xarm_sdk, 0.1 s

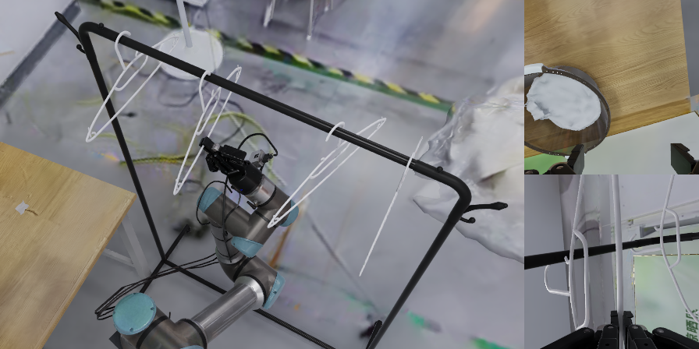R 39 -652 582, 65 26 71, 66 27 -70, 7. L 379 356 436, 48 2 -88, -1 100 1, 87. Camera -566 -134 1671, 34 -42 -84, -76 -65 1
right.set_servo_cartesian([39.3, -651.8, 582.4, -44.7, 0.6, -68.0])
right.set_gripper_position(73)
left.set_servo_cartesian([379.3, 355.6, 436.3, 179.1, 28.6, 179.9])
left.set_gripper_position(844)

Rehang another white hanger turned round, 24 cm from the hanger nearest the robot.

right.set_servo_cartesian([63.5, -678.4, 574.6, -45.2, 0.7, -77.4])
right.set_gripper_position(0)
left.set_gripper_position(850)
